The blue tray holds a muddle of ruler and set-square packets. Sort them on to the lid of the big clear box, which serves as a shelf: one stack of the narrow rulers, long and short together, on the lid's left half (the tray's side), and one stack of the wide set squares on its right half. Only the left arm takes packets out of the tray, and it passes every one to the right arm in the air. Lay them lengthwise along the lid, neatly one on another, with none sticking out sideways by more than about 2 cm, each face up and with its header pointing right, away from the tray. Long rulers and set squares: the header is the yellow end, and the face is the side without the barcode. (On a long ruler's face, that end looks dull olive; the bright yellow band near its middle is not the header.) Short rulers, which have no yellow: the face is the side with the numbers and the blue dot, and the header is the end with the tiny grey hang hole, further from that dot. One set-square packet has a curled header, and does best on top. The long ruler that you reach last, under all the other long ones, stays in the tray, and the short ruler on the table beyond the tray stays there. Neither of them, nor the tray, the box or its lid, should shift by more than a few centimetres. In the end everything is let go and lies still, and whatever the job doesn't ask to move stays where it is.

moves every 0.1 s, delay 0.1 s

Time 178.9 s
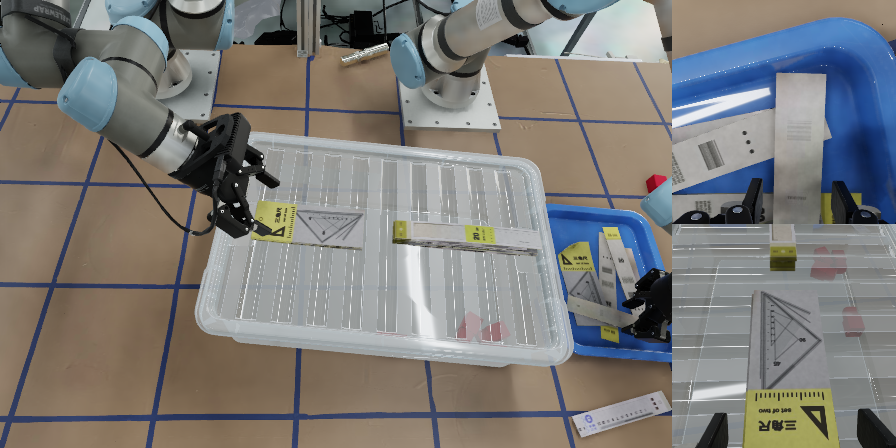C561 R486654340566575495493500400087 L659704313502600502467502406051

R493465500 L500506500
R494472500 L500503500500500500472
R495478500 L500502500500500500472
R497485500 L500501500500500500472
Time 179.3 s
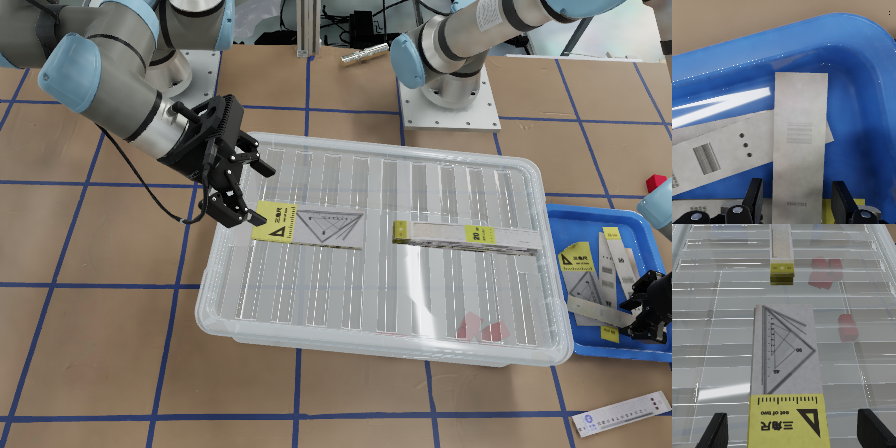C561 R485646340566575495493500400087 L659706313502600502467502406045

R498490499
R499494499 L500499500500500500484
R499496499 L500499500500500500489
R499497499 L500499500500500500489
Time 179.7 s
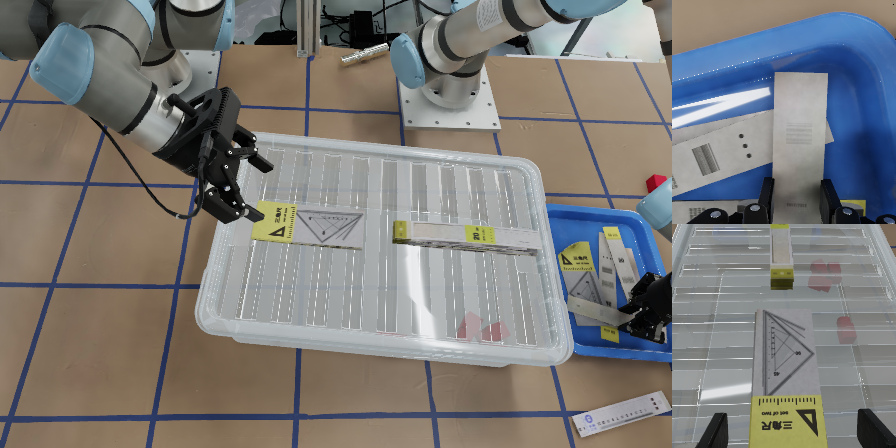C561 R484645340566575495493500400087 L659706313502600502467502406034

R499497500 L500499500500500500489
R499498500
hold
hold
hold
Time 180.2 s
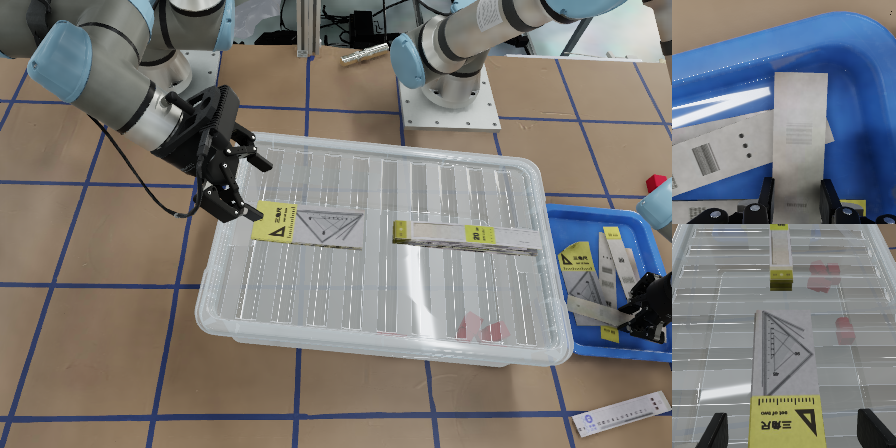C561 R484644340566575494492499400087 L659706313502600502467502406034

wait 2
R501496500 L501496500
R501492500 L501494500
R502472500501500500472 L501478500
R503453500501500500472 L501464499
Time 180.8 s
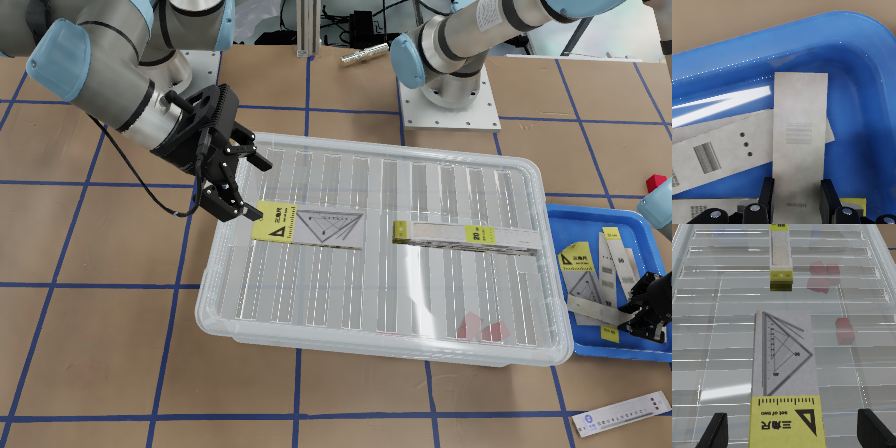C561 R484643340566575494492499400087 L659705313502600502467502406034

R510433501503503500472 L500440500
R517420502506506499490 L500420500500499501490
R531411503515515497481 L489404504500497509490
R542406504523523494495 L479394509500494517490
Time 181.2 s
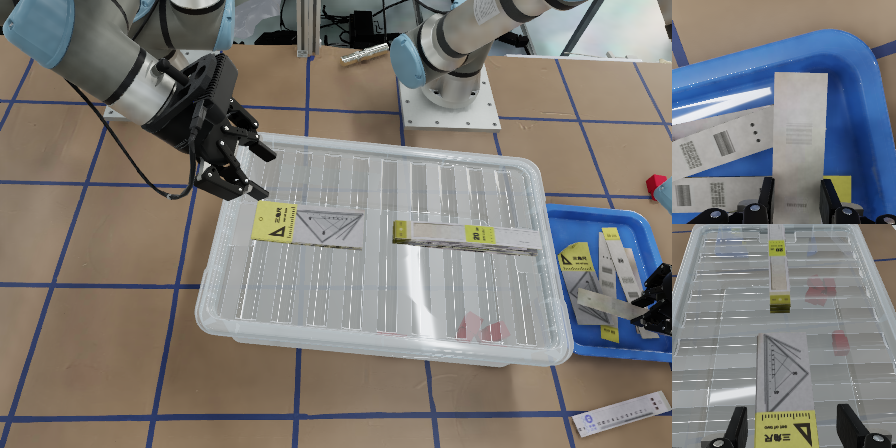C561 R487627340566575495489503401059 L659690313501600502467502405034

R557404505535534491500 L457388519500491530490
R567404507544543489500 L437385529500488540490
R574416507553550488500 L418382537501486547490
R579429508560554487500 L406380543502485552490
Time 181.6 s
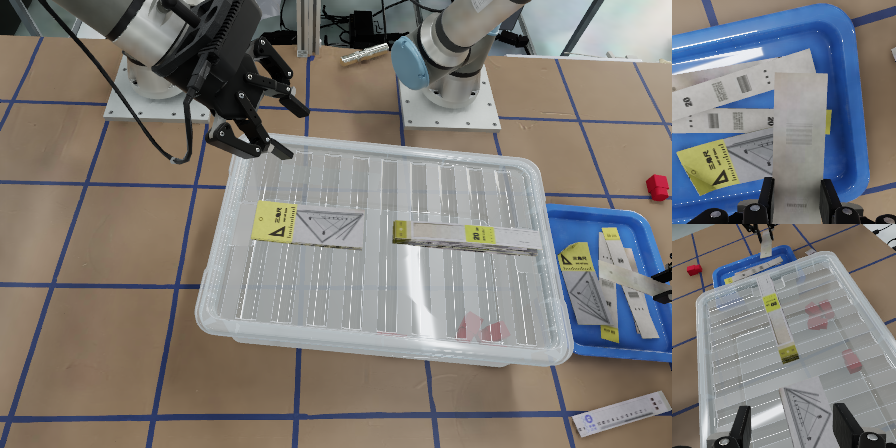C561 R502602341571570496459537417059 L645661319470595502477494403034

R582449508566556487500 L398379545504485554490
R587465508571558486500 L395379546506485556490
R591478508576560486500 L394387547508486556490
R596486508581562485500 L394395547509487556490
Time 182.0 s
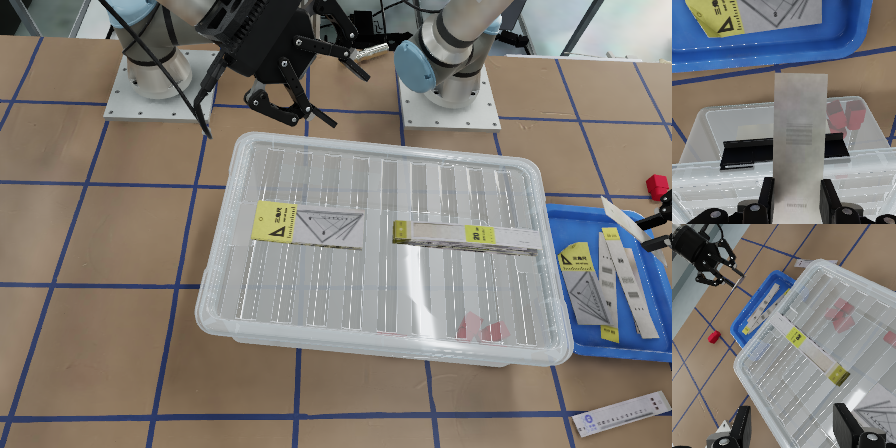C561 R515593342576565497441566453059 L622636329435576500490492401034

R600492509587563485500 L397417546509489550490
R605495509593564485500 L400436545508491545490
R610497510599565485500 L414459539506493533490
R615498511605566484500 L427476533504495522490
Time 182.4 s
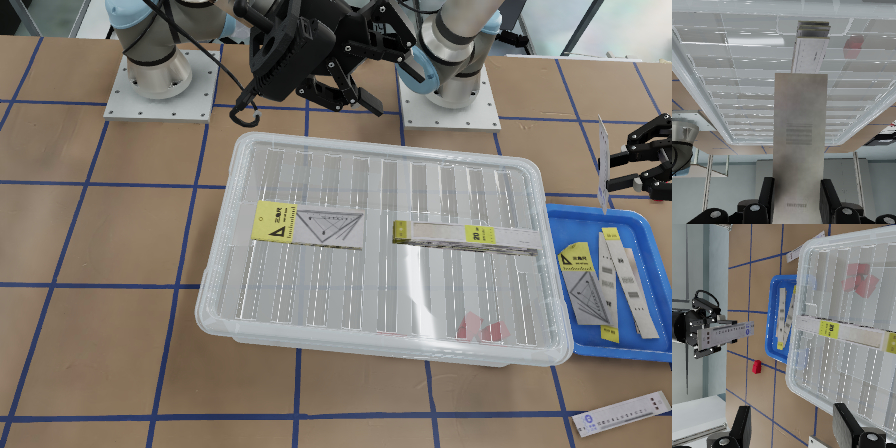C561 R532591343581559499442580514059 L595616342409541498502498400034

R616499512608565485500 L449488523503497513490
R618499512612564485500 L467495515501498507490
R612500512608559486500 L481498508501499503490
R606500512604555486500 L490499504
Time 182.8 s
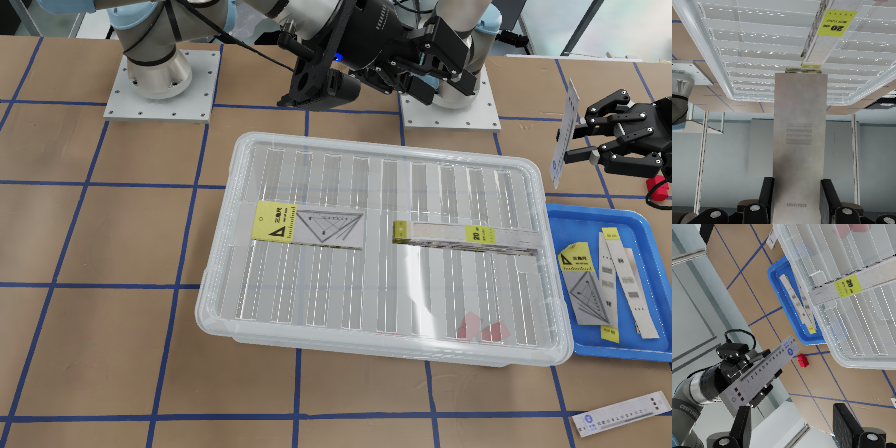C561 R545591344584554500457568559059 L586614346406533497504500400034

R593500512592547488500 L495500502
R581501511580540490500 L498500500
R566501510566532491500
R552502509552524493500
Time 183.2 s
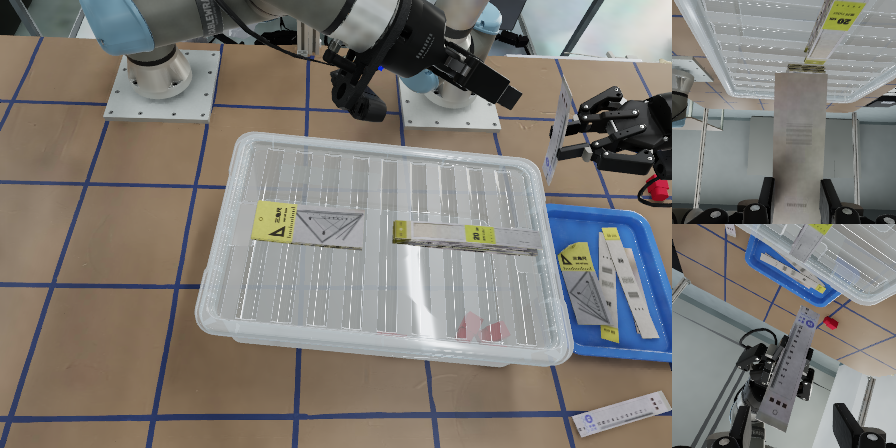C561 R560590345588547501482531593059 L584613347406533496504500400034

R537502507537517495500
R523502505523510497500
R513502503512505499500
R507501501506502500500
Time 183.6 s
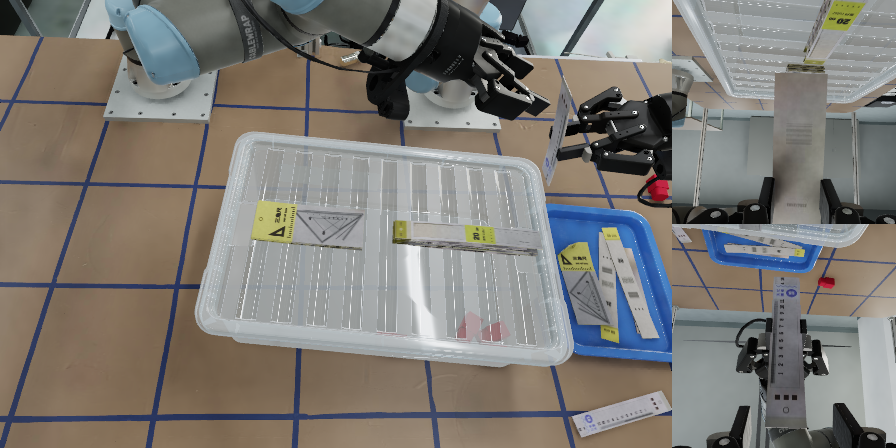C561 R568591346590543502496502600059 L584613347406533496504500400034

R504501501
R503501500
R502502500
hold
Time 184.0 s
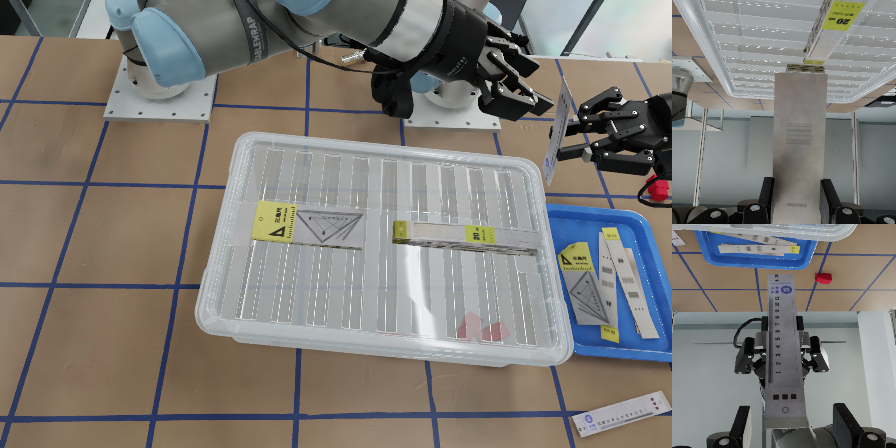C561 R569591347590543503497500600059 L584613347406533496504500400034

hold
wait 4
R502502499
R504505499
R511511498
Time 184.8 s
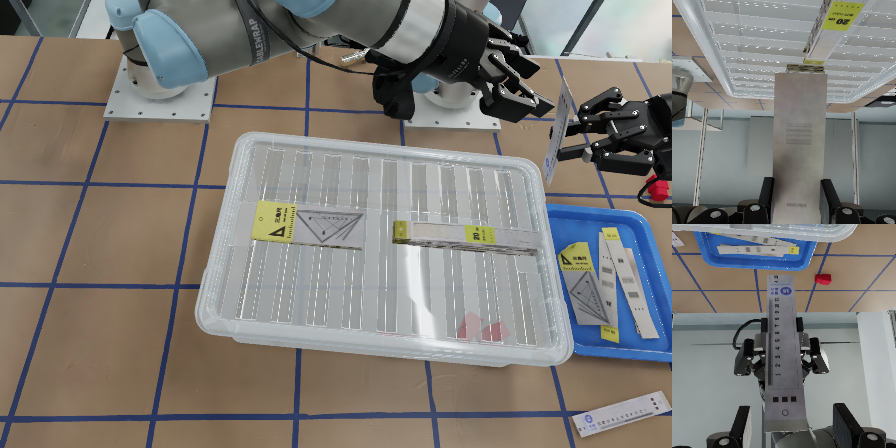C561 R569592346590543503497500600059 L584613346406533496504500400034

R517516497
R523518498
R527518499
R525515500
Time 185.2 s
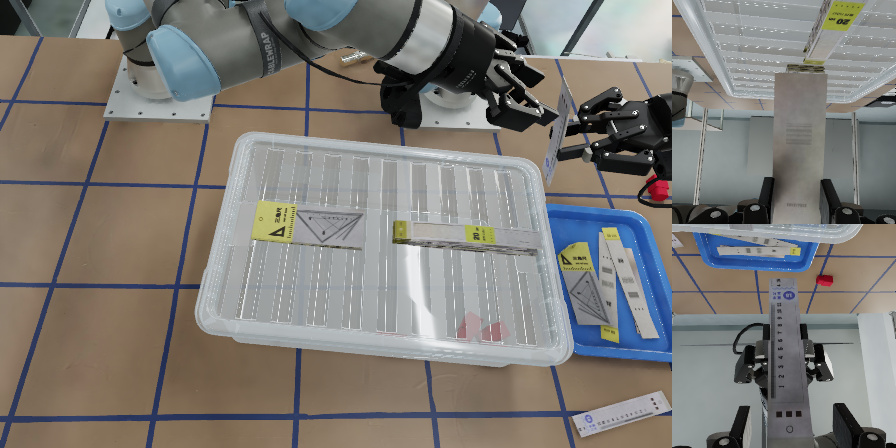C561 R573595346590543503497500600059 L584613347406533496504500400034

R522512500
R516508500
R511505500
R507503500500500500463
